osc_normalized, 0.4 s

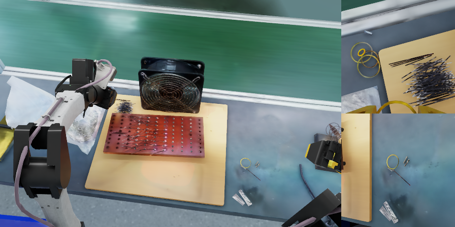R 279 -385 226, 47 46 -76, 0 -86 -52, 94. L 485 253 116, 61 -12 -78, -24 -97 -4, 25. Camera -116 -44 968, 54 7 -84, 13 -99 0

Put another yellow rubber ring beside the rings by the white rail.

[0.000, 0.000, 0.000, 0.000, 0.000, 0.000, -1.00, 0.259, 0.110, -0.081, -0.004, 0.001, 0.096, 0.62]
